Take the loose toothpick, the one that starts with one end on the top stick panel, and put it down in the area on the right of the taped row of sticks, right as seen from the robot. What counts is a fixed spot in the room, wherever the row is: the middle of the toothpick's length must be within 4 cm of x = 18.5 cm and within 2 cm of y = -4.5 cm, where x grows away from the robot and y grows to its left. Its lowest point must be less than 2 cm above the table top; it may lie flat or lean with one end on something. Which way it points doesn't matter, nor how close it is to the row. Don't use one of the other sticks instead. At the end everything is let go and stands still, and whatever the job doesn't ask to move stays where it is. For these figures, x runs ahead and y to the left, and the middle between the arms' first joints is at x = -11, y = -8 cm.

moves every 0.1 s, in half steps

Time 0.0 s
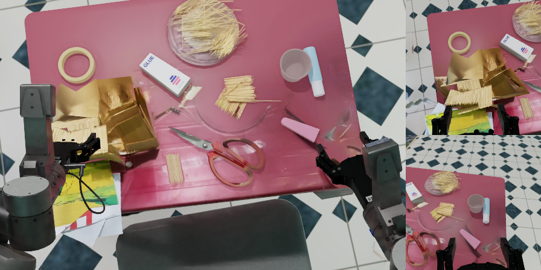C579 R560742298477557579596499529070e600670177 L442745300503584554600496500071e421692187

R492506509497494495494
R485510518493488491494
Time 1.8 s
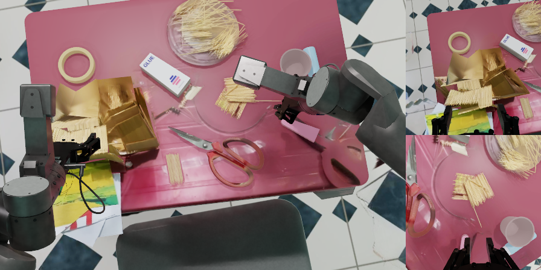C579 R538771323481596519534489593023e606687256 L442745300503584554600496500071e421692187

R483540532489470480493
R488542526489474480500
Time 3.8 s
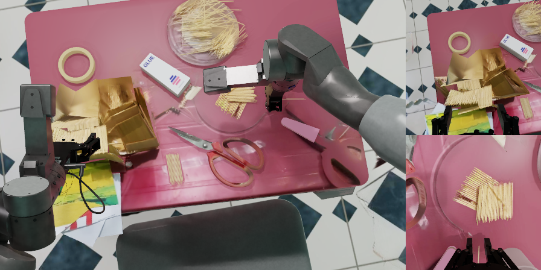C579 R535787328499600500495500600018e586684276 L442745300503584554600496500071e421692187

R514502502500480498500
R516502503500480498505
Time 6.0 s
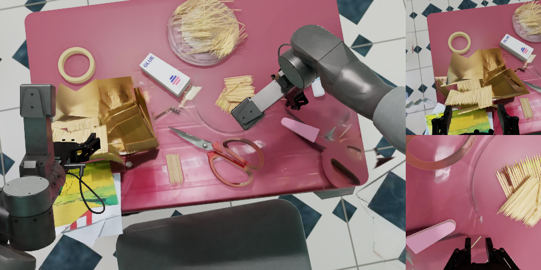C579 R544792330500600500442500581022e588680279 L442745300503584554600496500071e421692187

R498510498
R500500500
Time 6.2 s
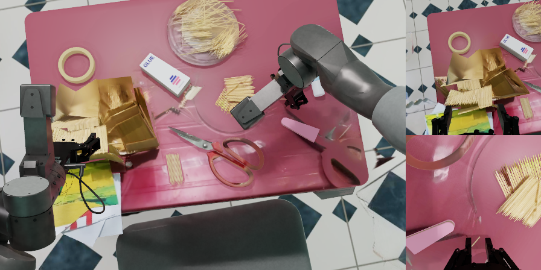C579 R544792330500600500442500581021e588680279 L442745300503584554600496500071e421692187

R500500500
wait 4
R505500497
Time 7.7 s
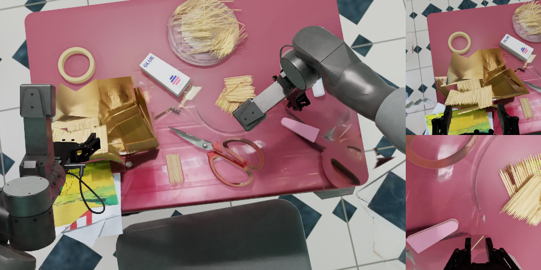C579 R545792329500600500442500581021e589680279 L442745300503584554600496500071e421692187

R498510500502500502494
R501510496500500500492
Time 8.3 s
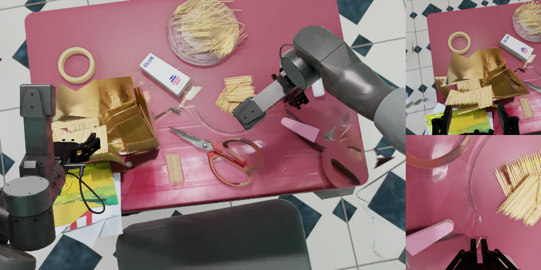C579 R544793330498600501442498581006e588681279 L442745300503584554600496500071e421692187

R504510490
R506510491498500498494
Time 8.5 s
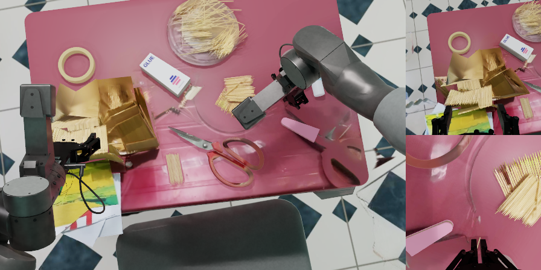C579 R544793330499600501442499582003e588681279 L442745300503584554600496500071e421692187

R506510489498500498495
R504508490
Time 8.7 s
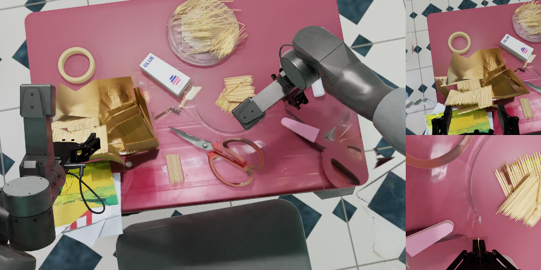C579 R544793330499600501442499582000e588681279 L442745300503584554600496500071e421692187

R504508490
R504508490
R504506490
R500500500500500500500
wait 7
R500488498
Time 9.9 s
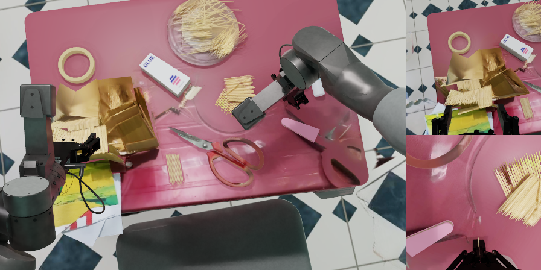C579 R544793330499600501442499582000e588681279 L442745300503584554600496500071e421692187

R500476498498498498500
R483470491
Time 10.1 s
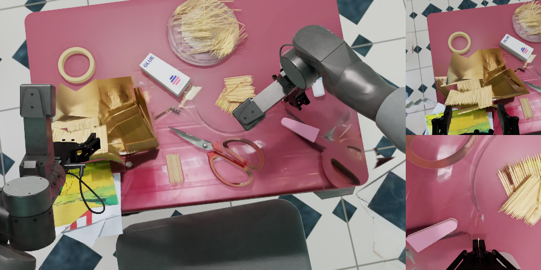C579 R544790329500600500442500581000e590680279 L442745300503584554600496500071e421692187

R464466484
R472478485
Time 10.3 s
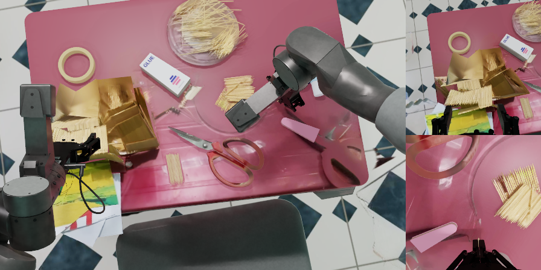C579 R540787327500600500442500581000e590680279 L442745300503584554600496500071e421692187

R488492496
hold
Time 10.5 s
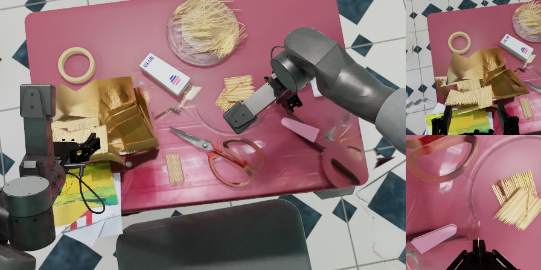C579 R540787327500600500441500581000e591680279 L442745300503584554600496500071e421692187

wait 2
R482492487
R464486472
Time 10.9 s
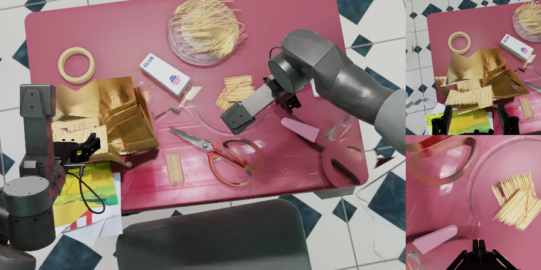C579 R538786326501600500442500582000e591680279 L442745300503584554600496500071e421692187

R446482461
R440482456
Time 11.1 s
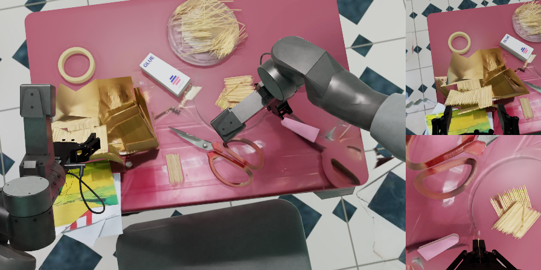C579 R533784322501600500442500582000e590680278 L442745300503584554600496500071e421692187

R438482456
R438486456
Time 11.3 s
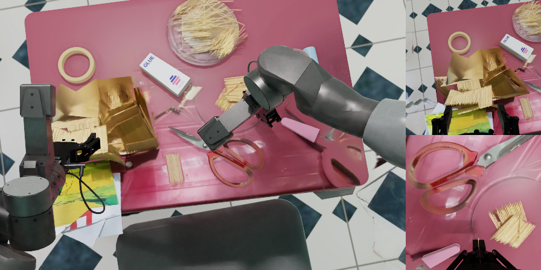C579 R527782318500600500442500582000e589681278 L442745300503584554600496500071e421692187

R439486454e480500509
R437486451e478498511
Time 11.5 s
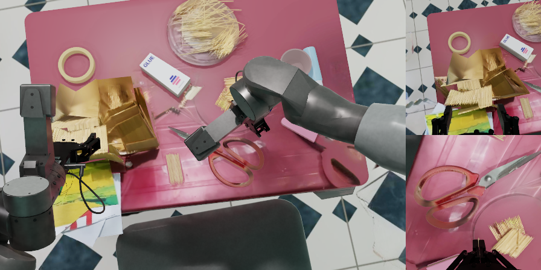C579 R522781313500600500442500582000e587682278 L442745300503584554600496500071e421692187

R457490475
R456492473
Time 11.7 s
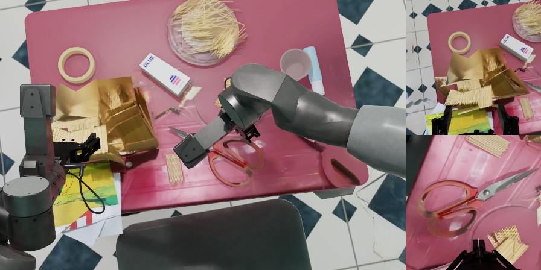C579 R518780310500600500442500581000e585682279 L442745300503584554600496500071e421692187

R449492463
R435492451
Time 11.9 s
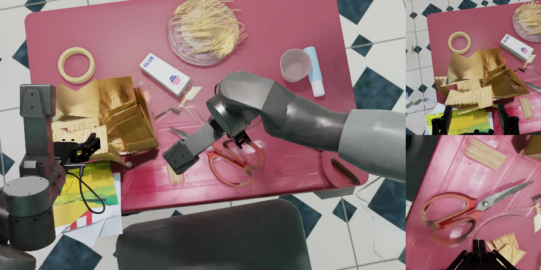C579 R512780307500600500442500582000e582683279 L442745300503584554600496500071e421692187

R459496467
R459500467498498502500e474496510
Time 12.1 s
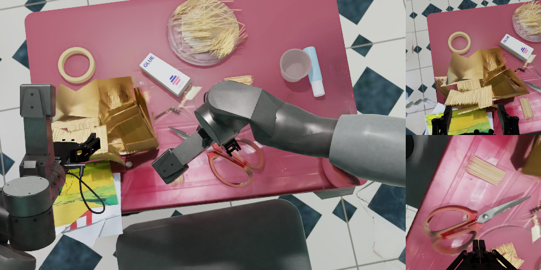C579 R508780303500600500442500581000e579683279 L442745300503584554600496500071e421692187

R449502461e464498508
R436500457
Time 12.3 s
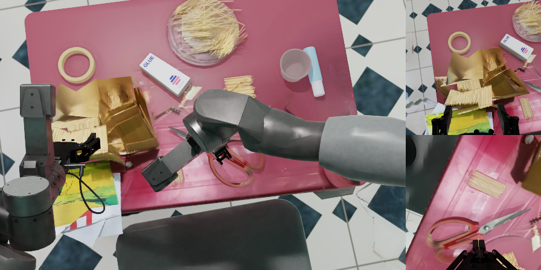C579 R503780299500600499442501582000e576683280 L442745300503584554600496500071e421692187

R458500473
R462514472
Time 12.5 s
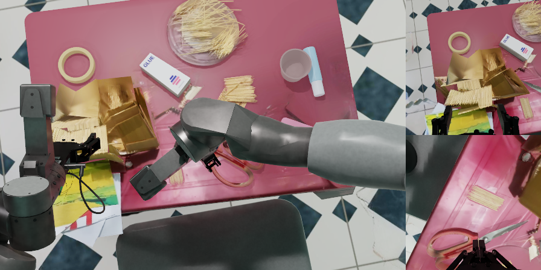C579 R499780296500600499442500581000e572684279 L442745300503584554600496500071e421692187

R460524471
R455524462
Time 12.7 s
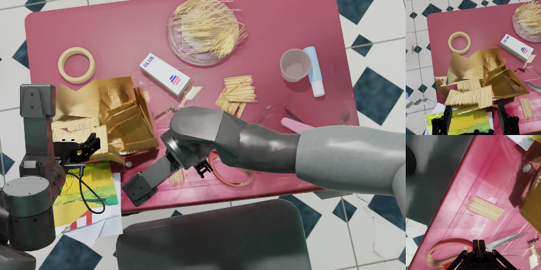C579 R495783293500600499442500581000e568686277 L442745300503584554600496500071e421692187

R466518472e466504495
R479520482e474502496
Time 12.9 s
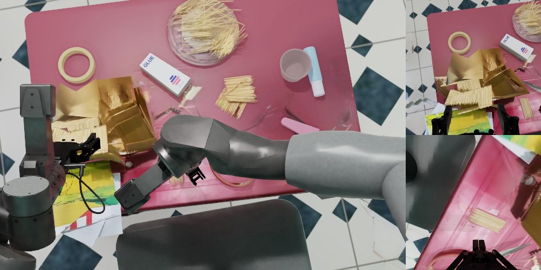C579 R492785291500600499442500581000e565686276 L442745300503584554600496500071e421692187

R487522494
R491522494
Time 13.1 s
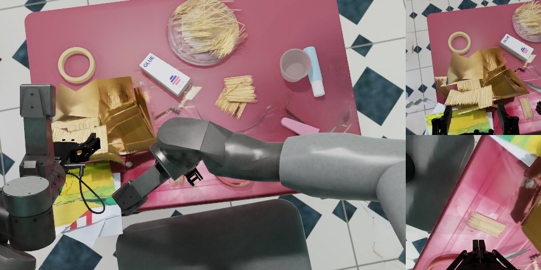C579 R491787291500600500442500581000e563687276 L442745300503584554600496500071e421692187

R491518492
R493514493
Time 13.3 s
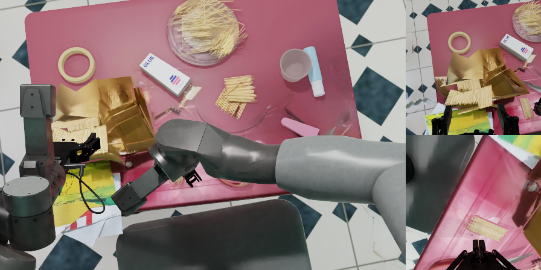C579 R491788290500600500442500581000e562687275 L442745300503584554600496500071e421692187

R493512493
R495512495
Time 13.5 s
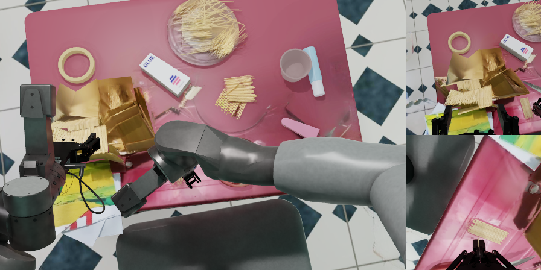C579 R490790290500600500442500581000e561688274 L442745300503584554600496500071e421692187

R495508495
R496508497
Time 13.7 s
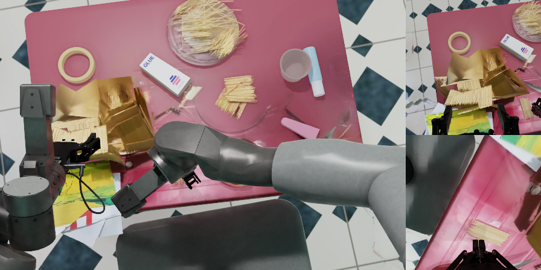C579 R490791290500600500442500581000e561688274 L442745300503584554600496500071e421692187

R496510497
R496506497
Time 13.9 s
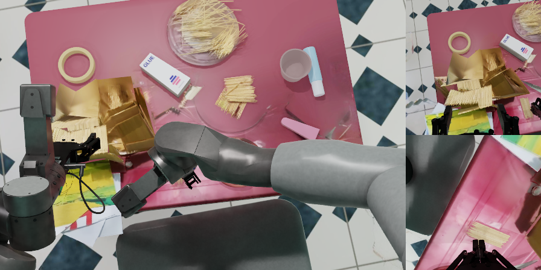C579 R490792290500600500442500581000e560688274 L442745300503584554600496500071e421692187

R496502497
R496500497
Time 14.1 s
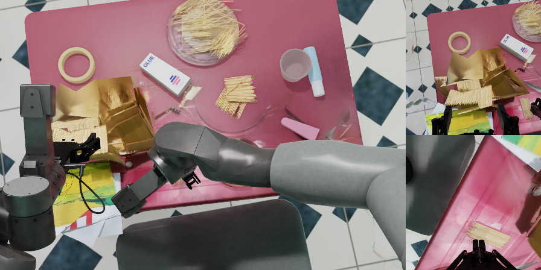C579 R490792289500600500442500581000e560688274 L442745300503584554600496500071e421692187

R496500497
R496500497
R496500497
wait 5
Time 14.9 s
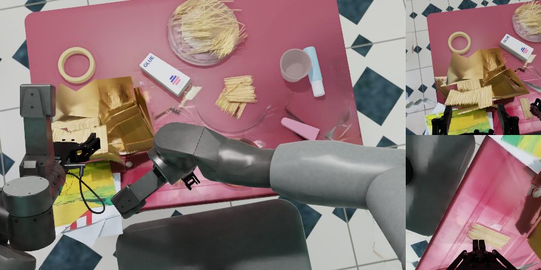C579 R490792289500600499442500581000e560688273 L442745300503584554600496500071e421692187

R500498500500500502514
R500498500500500502509
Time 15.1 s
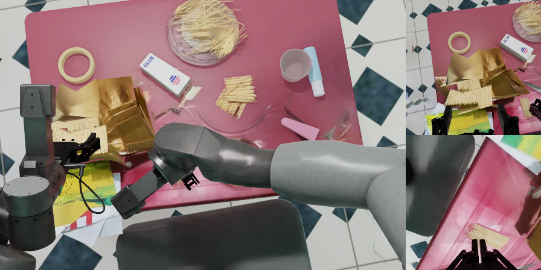C579 R490791289499600499441500581006e560688273 L442745300503584554600496500071e421692187

R502494502500502500510
R500490502
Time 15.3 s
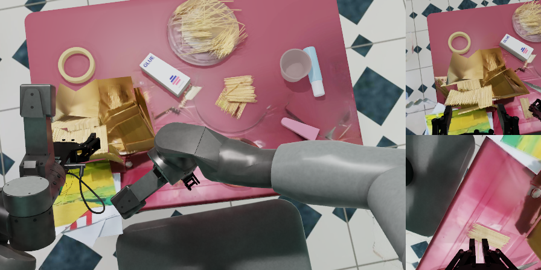C579 R490791289499600499442500581011e561688274 L442745300503584554600496500071e421692187

R502464502500500500510
R504442503500500500508
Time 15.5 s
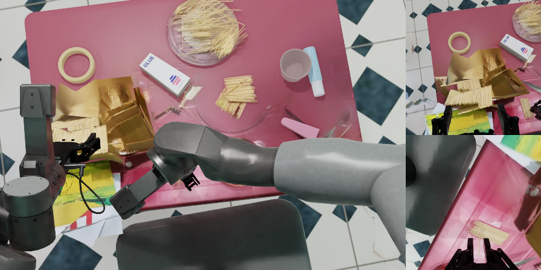C579 R490787288500600499442501582017e562687275 L442745300503584554600496500071e421692187

R499422506502500500509
R499412508502498500505
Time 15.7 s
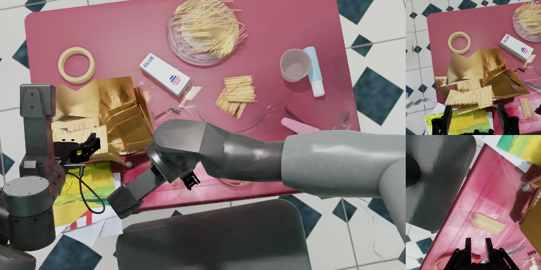C579 R490779288500600498442501582022e565685278 L442745300503584554600496500071e421692187

R498444510
R500480510
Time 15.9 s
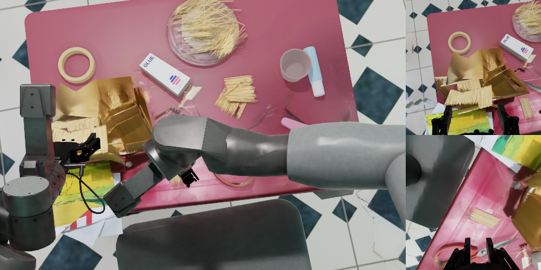C579 R489774289499600499441500581024e566683280 L442745300503584554600496500071e421692187

R503498505
R502498502
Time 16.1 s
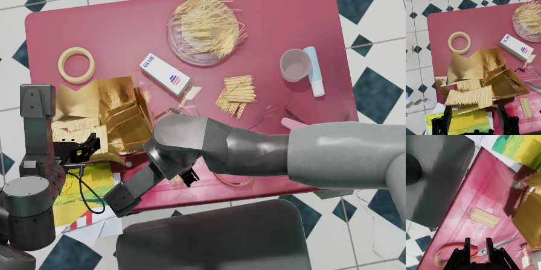C579 R490774289499600499441500581024e566683280 L442745300503584554600496500071e421692187

R504498503
R504498503
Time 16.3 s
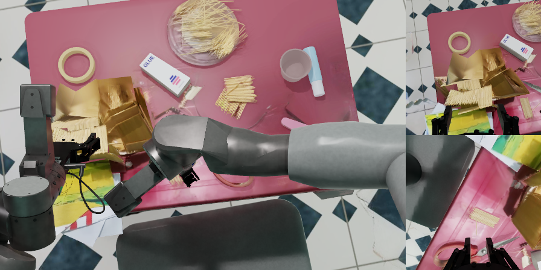C579 R490774289499600499441500581024e566683280 L442745300503584554600496500071e421692187

hold
hold
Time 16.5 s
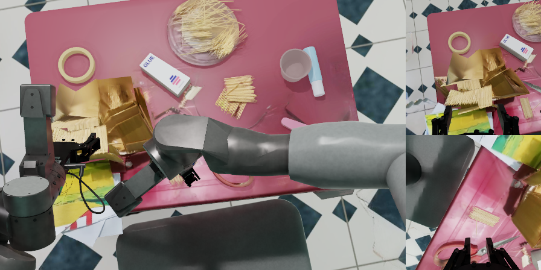C579 R490774289499600499441500581024e566683280 L442745300503584554600496500071e421692187

hold
hold
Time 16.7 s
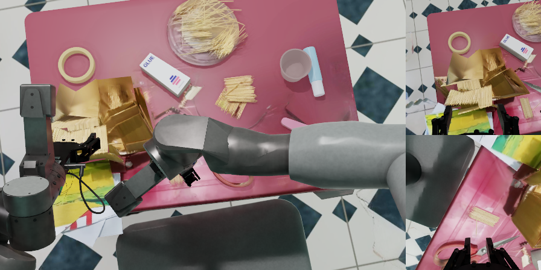C579 R490774289499600499441500581024e566683280 L442745300503584554600496500071e421692187

hold
hold
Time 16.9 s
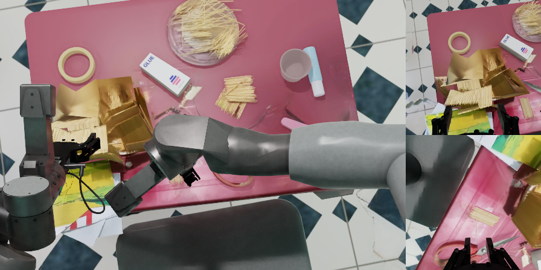C579 R490774289499600499441500581024e566683280 L442745300503584554600496500071e421692187

hold
hold
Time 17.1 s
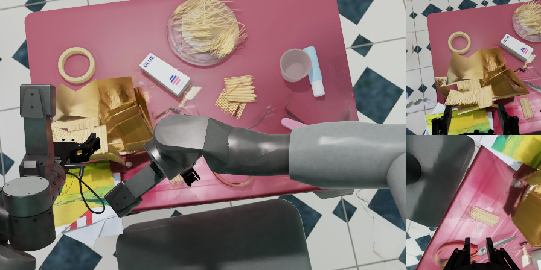C579 R490774289499600499441500581024e566683280 L442745300503584554600496500071e421692187

hold
hold
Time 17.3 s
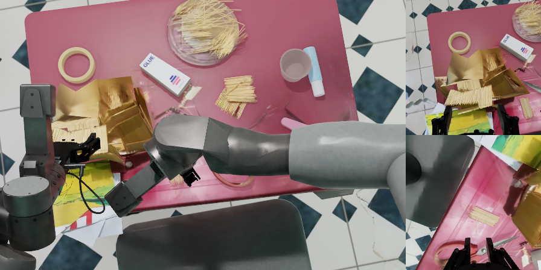C579 R490774289499600499441500581024e566683280 L442745300503584554600496500071e421692187

hold
hold
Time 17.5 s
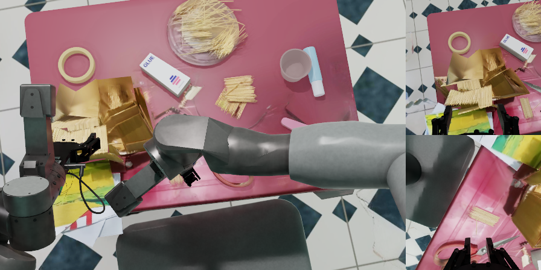C579 R490774289499600499441500581024e566683280 L442745300503584554600496500071e421692187

done
